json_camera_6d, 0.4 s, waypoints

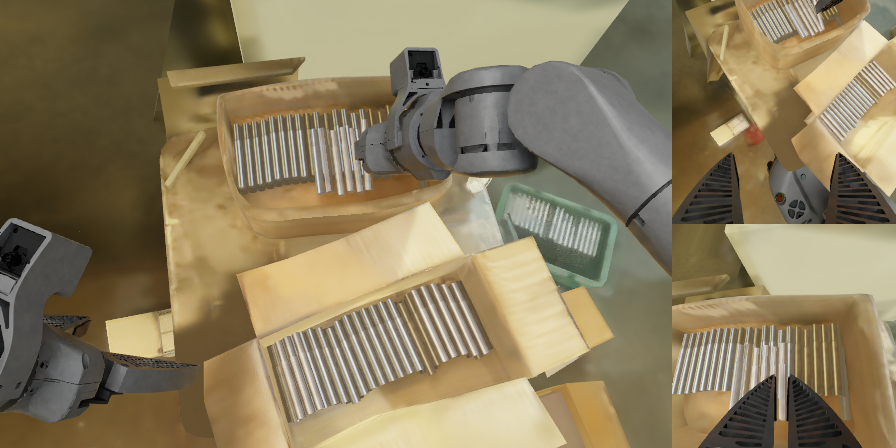R 48 -99 780, -24 -4 97, 97 -7 23, 14. L -200 125 554, 20 19 96, 92 31 -25, 119. Base. Camera 1508, 3 -32 -95
{"right": {"position": [0.048, -0.099, 0.780], "rotation": [-0.053, -0.997, -0.059, 0.970, -0.065, 0.234], "gripper": 0.014}, "left": {"position": [-0.200, 0.125, 0.554], "rotation": [0.347, -0.931, 0.110, 0.916, 0.312, -0.251], "gripper": 0.119}, "base": [0.000, 0.000, 0.000]}

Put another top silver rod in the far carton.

{"right": {"position": [0.047, -0.101, 0.781], "rotation": [-0.049, -0.997, -0.057, 0.970, -0.062, 0.237], "gripper": 0.025}, "left": {"position": [-0.200, 0.125, 0.555], "rotation": [0.347, -0.931, 0.110, 0.916, 0.312, -0.251], "gripper": 0.119}, "base": [0.000, 0.000, 0.000]}
